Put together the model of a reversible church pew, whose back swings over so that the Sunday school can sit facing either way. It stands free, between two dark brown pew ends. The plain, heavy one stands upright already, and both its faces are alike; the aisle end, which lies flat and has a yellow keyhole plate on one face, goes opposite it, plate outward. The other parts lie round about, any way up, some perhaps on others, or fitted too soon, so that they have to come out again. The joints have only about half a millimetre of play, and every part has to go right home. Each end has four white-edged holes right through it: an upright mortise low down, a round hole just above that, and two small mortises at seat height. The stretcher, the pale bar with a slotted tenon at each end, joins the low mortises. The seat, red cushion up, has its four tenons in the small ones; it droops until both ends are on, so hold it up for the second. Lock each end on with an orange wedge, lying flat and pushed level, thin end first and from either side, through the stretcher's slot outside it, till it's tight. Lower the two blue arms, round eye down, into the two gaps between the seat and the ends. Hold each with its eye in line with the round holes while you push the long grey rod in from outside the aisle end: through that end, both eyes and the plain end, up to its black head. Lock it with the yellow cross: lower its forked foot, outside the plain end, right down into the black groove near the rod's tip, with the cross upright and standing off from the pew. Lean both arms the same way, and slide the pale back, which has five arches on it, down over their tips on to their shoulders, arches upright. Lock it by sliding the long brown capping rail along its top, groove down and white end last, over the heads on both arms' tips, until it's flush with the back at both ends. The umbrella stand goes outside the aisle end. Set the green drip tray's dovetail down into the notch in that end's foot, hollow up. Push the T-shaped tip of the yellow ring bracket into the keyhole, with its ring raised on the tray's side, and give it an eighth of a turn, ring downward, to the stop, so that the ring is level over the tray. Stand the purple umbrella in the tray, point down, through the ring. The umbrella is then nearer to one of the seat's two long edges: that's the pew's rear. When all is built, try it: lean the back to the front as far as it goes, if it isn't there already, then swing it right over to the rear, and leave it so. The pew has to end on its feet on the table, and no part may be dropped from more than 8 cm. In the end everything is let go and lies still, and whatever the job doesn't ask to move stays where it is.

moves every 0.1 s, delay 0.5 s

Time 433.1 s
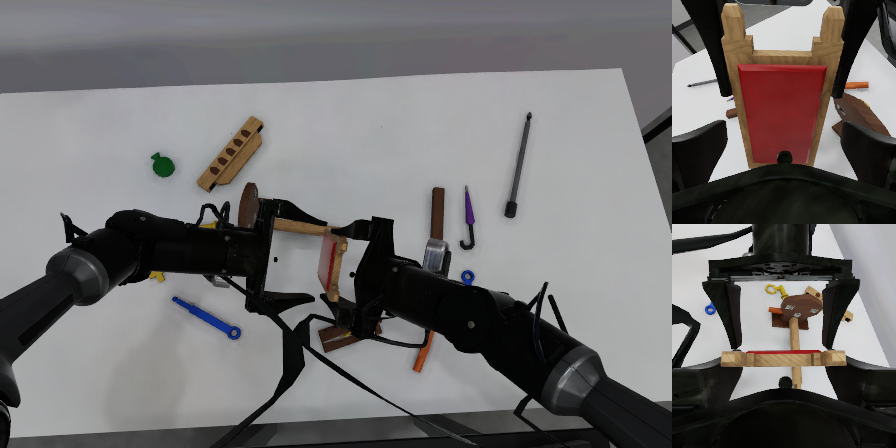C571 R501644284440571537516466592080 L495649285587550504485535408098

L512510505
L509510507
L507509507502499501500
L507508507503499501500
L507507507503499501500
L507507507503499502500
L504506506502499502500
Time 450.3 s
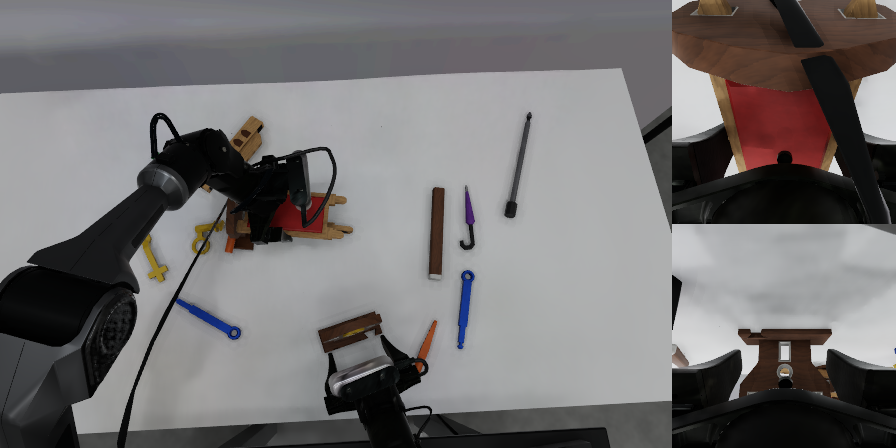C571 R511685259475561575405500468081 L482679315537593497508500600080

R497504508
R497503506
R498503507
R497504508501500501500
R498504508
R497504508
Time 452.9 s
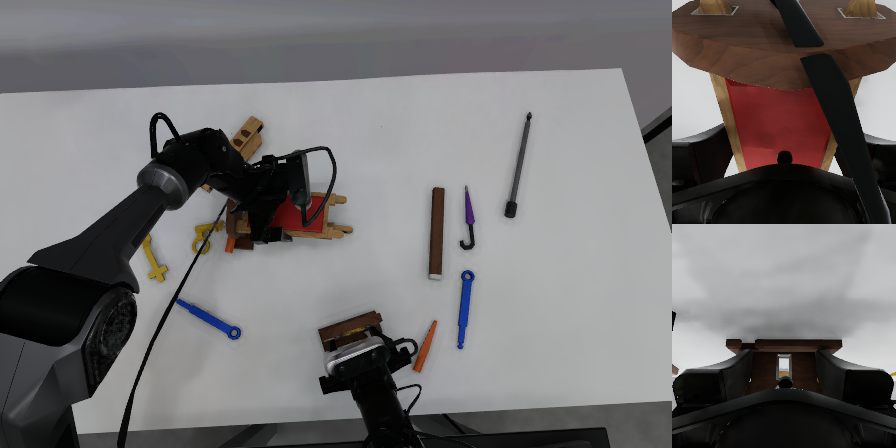C571 R508690266475561575405500468060 L482679315538593497507500600080

R512489531495484509490
R512492533495485510490
R512495534496484510490
R512497535497484510490
R510501536499481510490
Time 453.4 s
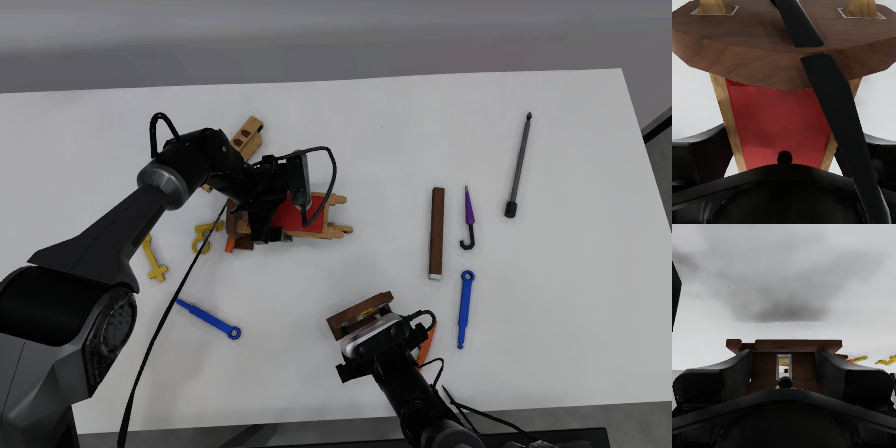C571 R513681273462562569411496454060 L482679315538593497507500600080

R510504536500479509490
R508506535503474506490
R506507534505470504490
R502510530509466499490
R500512526512463495490
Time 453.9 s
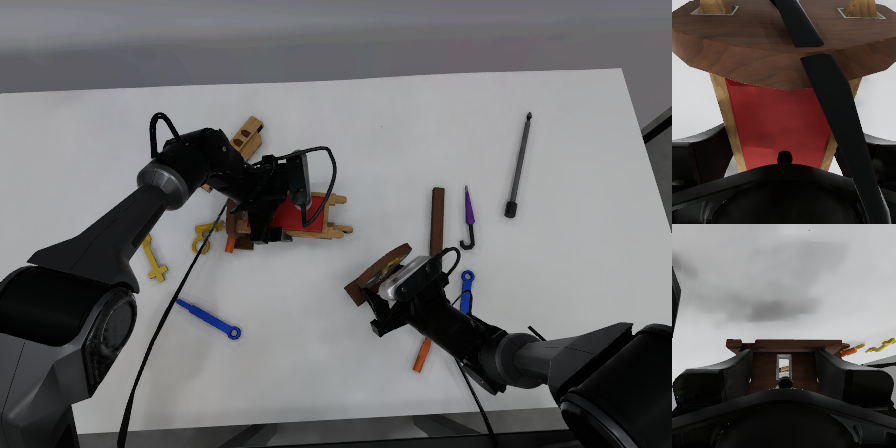C571 R520680290441561553424480438060 L482679315538593497507500600080

R494514519513463492490
R489514514514463489490
R482510507510473492490
R477505503506482495490
R481502498502491498490
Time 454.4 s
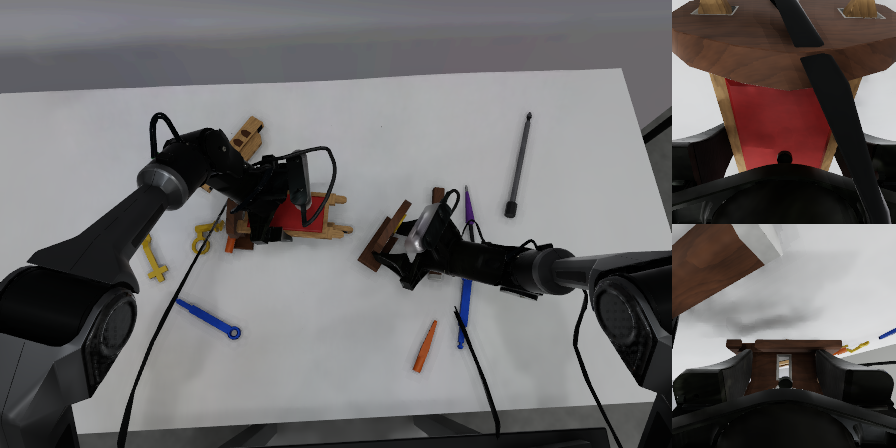C571 R523685306422555529455483412060 L482679315538593497507500600080

R487500497500495499490
R494498498
R497498500
R498498500
R497498500
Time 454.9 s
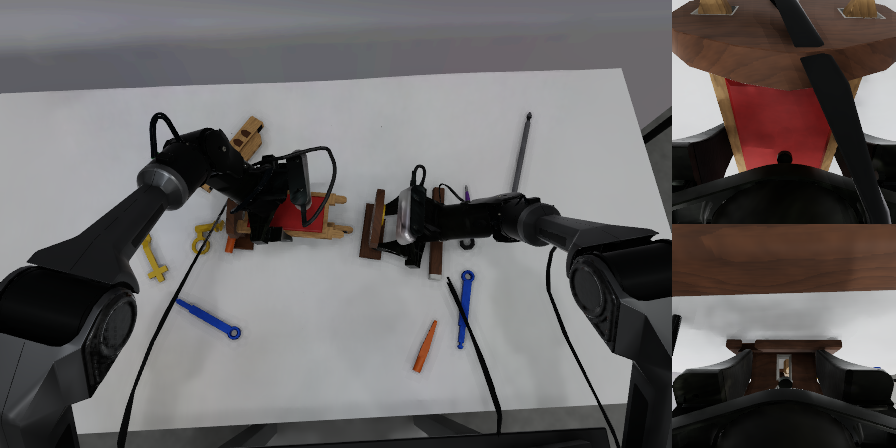C571 R518690311421560510487499401060 L482679315538593497507500600080

R498498500
R498498500
hold
hold
R498501501501499500490 L500498500500500498490
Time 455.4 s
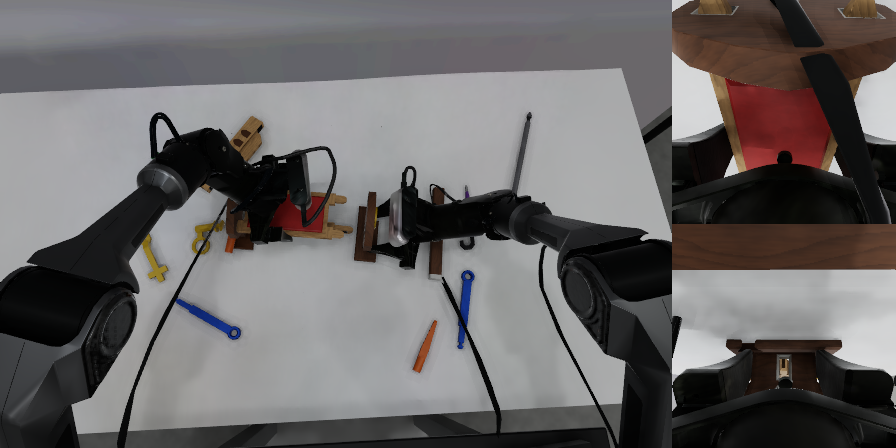C571 R516690310421561507490499401060 L482679315538593497507500600080

R496502501502498500490 L500496500500500495490
R497502501 L500494499500501493490
R498502500 L499494498499501492490
L499496497500502495490
L500497497500502497490
L500499496
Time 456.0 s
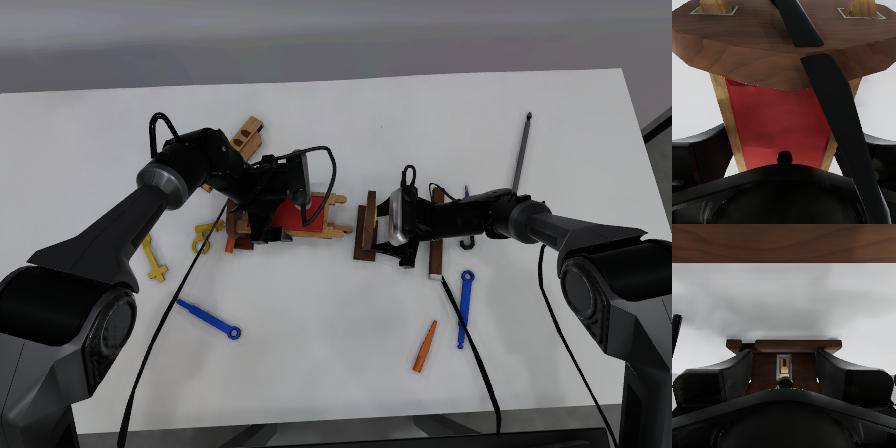C571 R516690310421561507490499400060 L482679315538592498507500600080

L500499496
L500499496
L500499496
L500499497
L500500498
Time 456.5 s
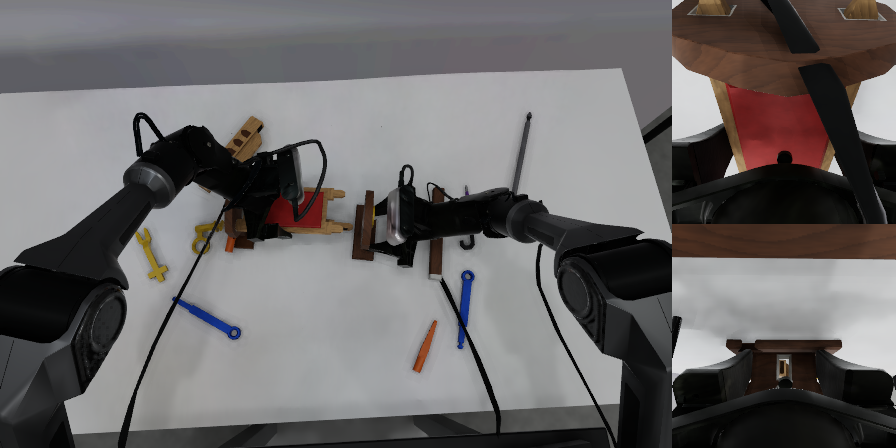C571 R515690311421560507491500400060 L482678316545589498506500600080

hold
hold
R496500500 L500499499
R491500500
R492500501
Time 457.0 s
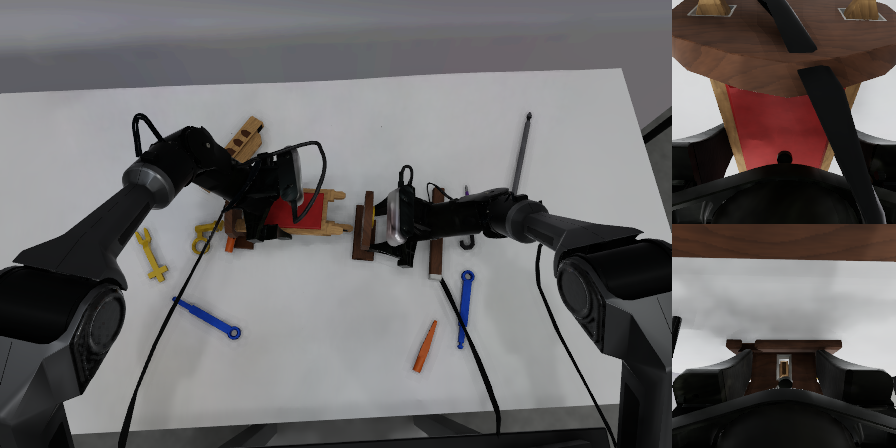C571 R515690310421560507491500400060 L482677316546589498507499600080

R492500502
R493500503
R494500503
R493500504
R493500505
R492500505
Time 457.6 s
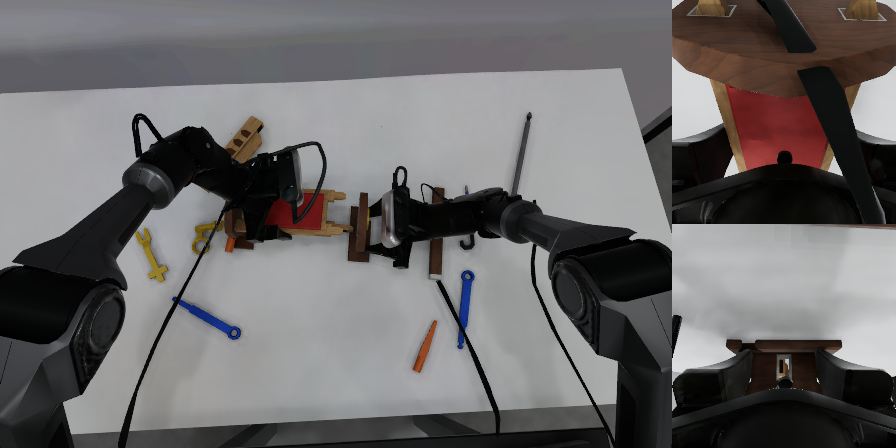C571 R512690310420560505494501400060 L482677315546589497507499600080

R493500504
R495500503 L502499500
R495500503 L503499500
R496500503 L503499499
R496500503 L503499499
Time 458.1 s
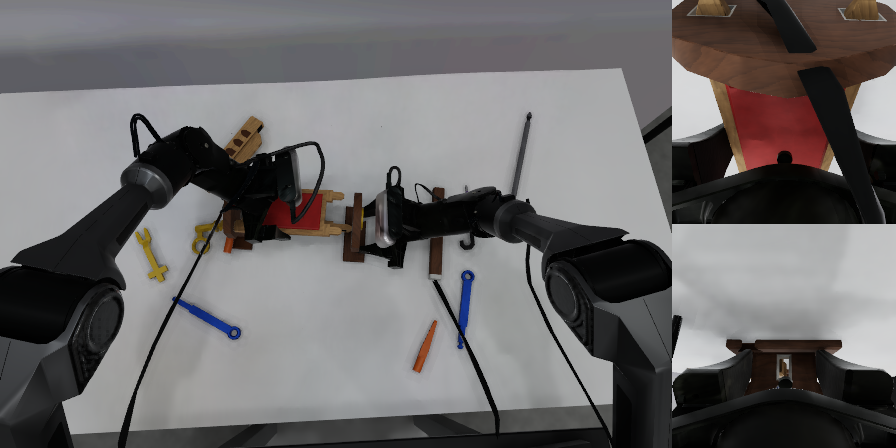C571 R510690310421561505494501400060 L481678315545589497507500600080

R496500503 L503499500
R496500502 L502499500
R496500501 L502499500
R497500500 L503498500
R498500500 L503498500
L503499499
